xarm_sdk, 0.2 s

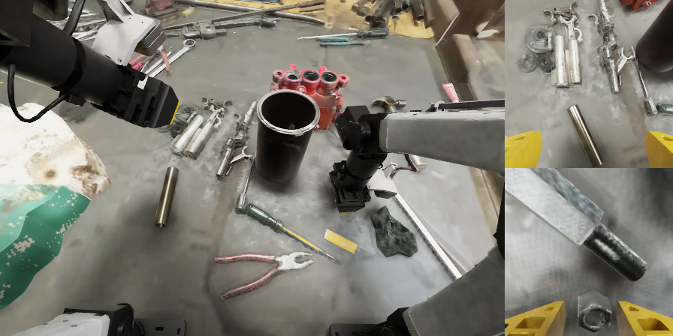R 292 -199 16, -1 -6 -100, -100 -6 1, 34. L 318 183 281, 50 -24 -83, -43 -90 0, 68. Camera 33 21 546, 54 -1 -84, 2 -100 2
right.set_servo_cartesian([292.0, -198.8, 16.0, 179.2, -3.1, -86.7])
right.set_gripper_position(303)
left.set_servo_cartesian([318.1, 183.2, 280.9, 179.9, -33.8, -25.3])
left.set_gripper_position(612)

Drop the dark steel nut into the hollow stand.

right.set_gripper_position(0)
left.set_servo_cartesian([318.3, 183.2, 281.1, 179.9, -33.7, -25.3])
left.set_gripper_position(621)
